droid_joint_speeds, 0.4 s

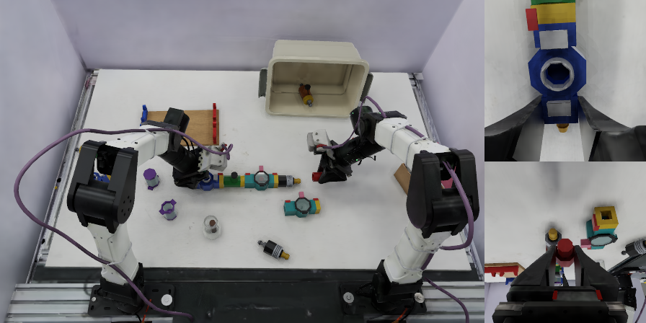R joints 6 103 70 -56 -45 -84, 308 -178 81, -5 70 -71, -100 -3 4, 25. L joints -14 107 66 -41 28 72, 323 170 26, 0 -49 -87, -100 -2 1, 30. Camera -184 49 954, 52 -1 -85, -1 -100 1

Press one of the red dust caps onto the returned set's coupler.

[0.01, 0.12, -0.08, 0.24, 0.02, 0.05, 1.00, 0.00, 0.00, 0.00, 0.00, 0.00, 0.00, 1.00]
